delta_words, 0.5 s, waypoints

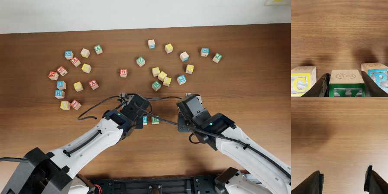R 159 705 177, -3 93 36, 100 3 1, 43. L -58 738 194, 1 93 35, 100 -2 3, 29. Camera 793, -1 93 36, 100 1 0

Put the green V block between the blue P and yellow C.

R left 6 up 6 near 1 ccw 3 tipleft 2 open 1 L left 6 down 37 near 5 tipnear 2 ccw 1 tipleft 2 close 11
